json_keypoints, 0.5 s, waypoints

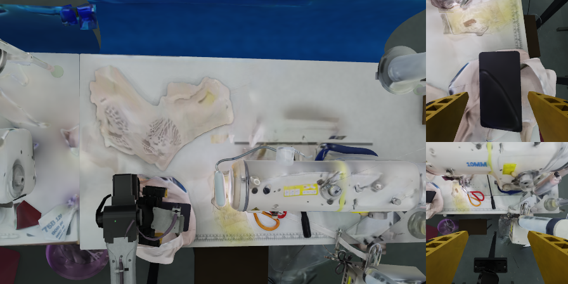R 274 -278 304, 48 0 -88, 0 -100 0, 94. L 438 176 75, -17 -46 -87, -98 10 14, 94. Camera 677 148 1107, -4 -11 -99, 1 -99 11
{"right": {"points": [216.4, -277.2, 409.3, 274.6, -220.6, 304.1, 274.2, -334.6, 304.4]}, "left": {"points": [459.1, 231.0, 179.6, 382.3, 181.4, 83.2, 494.5, 170.0, 67.0]}}

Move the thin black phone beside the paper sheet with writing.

{"left": {"points": [456.7, 228.0, 157.5, 376.3, 177.9, 64.4, 487.8, 168.7, 42.8]}}
